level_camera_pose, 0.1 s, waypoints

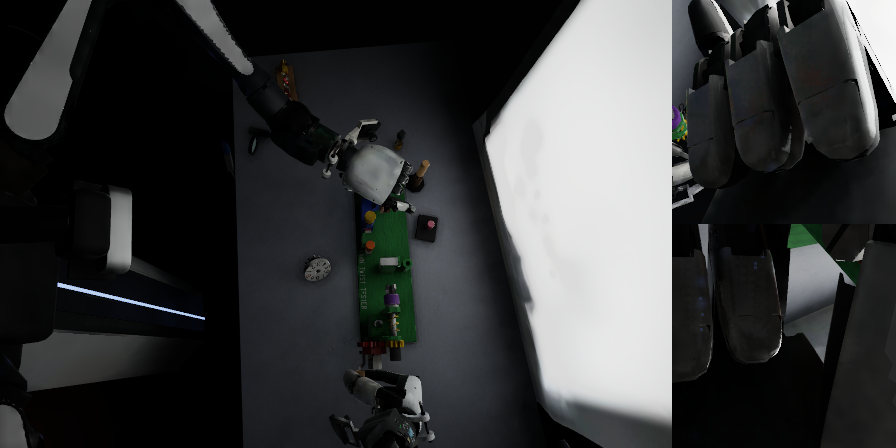R 46 801 -60, -53 49 70, -70 -71 -4, 33, tips 33 102 70, 35 42 75, 22 72 5, 35 72 -11, 50 70 -24. L 104 730 288, 13 92 -38, 77 -34 -54, 92, tips 28 -133 75, 33 -13 79, 19 -71 12, 34 -70 -2, 41 -78 -26. Camera 866, 0 96 29, 100 0 0
R511700235447549570430429496033t500500500i500500500m500500500r500500500l500500500 L526682322513592462577466446092t500500500i500500500m500500500r500500500l500500500

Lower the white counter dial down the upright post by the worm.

R516690230452548573425434494075t498512501i499489502 L526682322513592462577467446094t501501500
